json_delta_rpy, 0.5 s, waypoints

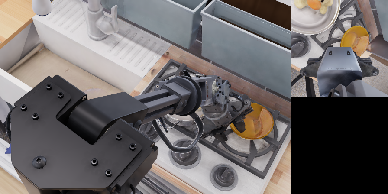R 304 -53 61, 35 -26 -90, 75 -50 44, 25. Camera -24 -111 602, 46 33 -83, 58 -81 0

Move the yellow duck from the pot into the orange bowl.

{"arm": {"position": {"x": 24.1, "y": 82.1, "z": 61.1}, "rotation": {"roll": 15.8, "pitch": 19.8, "yaw": -5.7}, "grip": 0.99}}
